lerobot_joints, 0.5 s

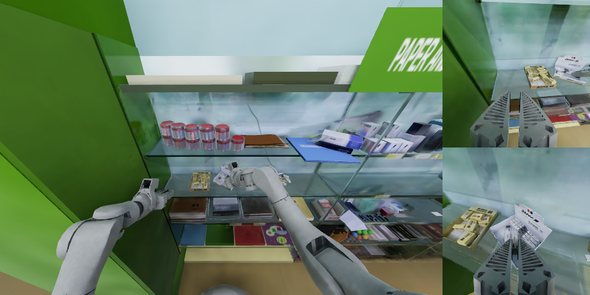R joints -33 -8 -23 -106 35 -71 -24, 652 -18 43, 66 24 -71, 33 -94 -1, 15. L joints 72 8 -16 -145 -1 69 -22, 521 302 98, 81 -8 -59, -10 -99 0, 25. Base. Camera 58 25 638, 87 0 -50, -1 -100 0
{"right_j1.pos": -33.1, "right_j2.pos": -8.5, "right_j3.pos": -23.1, "right_j4.pos": -105.6, "right_j5.pos": 35.3, "right_j6.pos": -71.1, "right_j7.pos": -24.1, "right_grip.pos": 12, "left_j1.pos": 72.1, "left_j2.pos": 8.1, "left_j3.pos": -16.5, "left_j4.pos": -144.9, "left_j5.pos": -0.8, "left_j6.pos": 69.1, "left_j7.pos": -21.9, "left_grip.pos": 21, "forward.pos": 0.0, "left.pos": 0.0, "turn_left.pos": 0.0}

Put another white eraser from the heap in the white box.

{"right_j1.pos": -32.4, "right_j2.pos": -9.1, "right_j3.pos": -24.0, "right_j4.pos": -103.8, "right_j5.pos": 36.2, "right_j6.pos": -70.0, "right_j7.pos": -24.8, "right_grip.pos": 25, "left_j1.pos": 72.1, "left_j2.pos": 8.1, "left_j3.pos": -16.5, "left_j4.pos": -144.9, "left_j5.pos": -0.8, "left_j6.pos": 69.1, "left_j7.pos": -21.9, "left_grip.pos": 21, "forward.pos": 0.0, "left.pos": 0.0, "turn_left.pos": 0.0}
